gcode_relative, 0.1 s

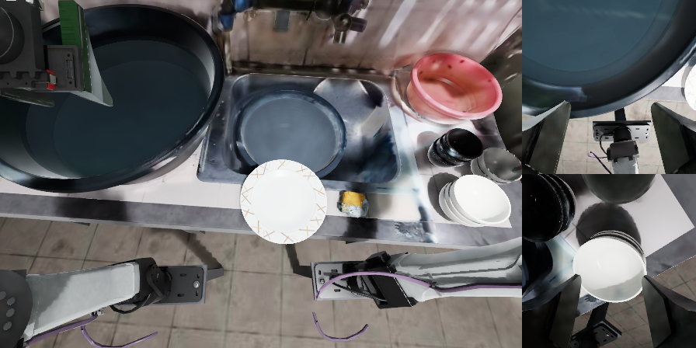R 184 -567 363, 37 -14 -92, -72 -67 -18, 65. L 277 272 505, 46 -2 -89, -2 -100 1, 86. Camera 42 4 752, 39 -2 -92, -2 -100 2

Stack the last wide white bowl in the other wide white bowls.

T1 G91 G1 X17.2 Y-0.1 Z10.7 A-2.3 B0.9 C-0.9 S87.0
T2 G91 G1 X0.0 Y0.0 Z0.0 A0.0 B0.0 C0.0 S87.0
